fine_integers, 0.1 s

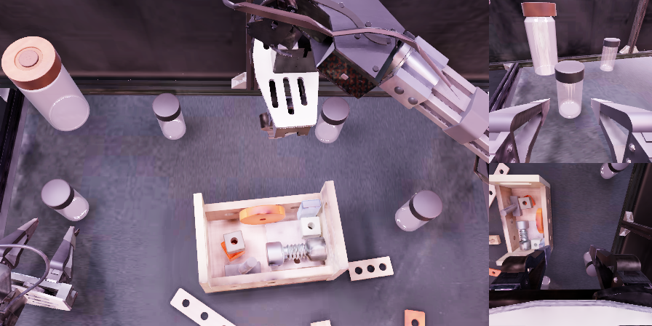R 266 -30 237, -1 3 -100, 99 11 -1, 53. L 155 302 65, 96 -21 -20, -22 -98 0, 53. Camera -6 5 752, 36 0 -93, 0 -100 0
26588,-3018,23660,-20819,-23146,-228,5280,15470,30196,6504,23159,-2611,18974,5280

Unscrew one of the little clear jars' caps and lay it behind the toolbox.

26588,-3018,23661,-20797,-23156,-230,5280,15685,30314,6448,23167,-2653,18987,5280
